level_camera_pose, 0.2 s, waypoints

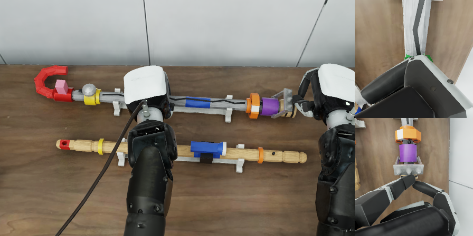R 259 769 444, -21 95 24, 9 -23 97, 0, tips 6 150 173, -5 160 170, -16 123 109, -30 128 112, -51 130 118. L -19 811 460, 33 93 14, 4 -16 99, 21, tips 45 141 167, 43 180 163, 39 129 100, 54 130 101, 76 130 103. Camera 844, 0 89 46, 100 0 0
R565692361479595524509477597000t500500500i500500500m500500500r500500500l500500500 L495703365533593514504484599021t500500500i500500500m500500500r500500500l500500500

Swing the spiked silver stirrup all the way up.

R559692361479595523508478597000 L496703365533593514505484599000t500499500i500499500
